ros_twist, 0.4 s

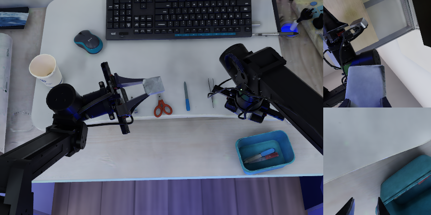R 336 -146 54, 4 -4 -100, -50 -87 1, 24. L 365 85 166, 28 -96 5, 90 28 33, 29. Camera 2 1 864, 41 7 -91, -1 -100 -8

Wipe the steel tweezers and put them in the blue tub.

right_twist: {linear: {x: 0.066, y: 0.074, z: -0.022}, angular: {x: 0.00, y: 0.01, z: 0.55}}
right_gripper: {position: 0.026}
left_twist: {linear: {x: 0.000, y: 0.000, z: 0.000}, angular: {x: 0.00, y: 0.00, z: 0.00}}
left_gripper: {position: 0.000}
